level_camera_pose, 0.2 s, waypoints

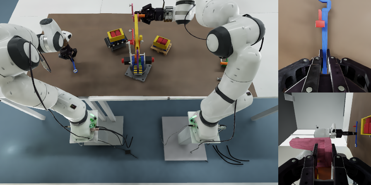R -25 695 863, -100 -2 -2, -2 100 0, 27. L -507 944 709, 2 100 1, 93 -2 37, 9. Camera 982, -2 91 42, 100 2 0
R494674466400498498498600500027 L373736427502600501593498537009

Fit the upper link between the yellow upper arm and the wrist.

R494674466400498498498600500000 L379722432515599502596485524000
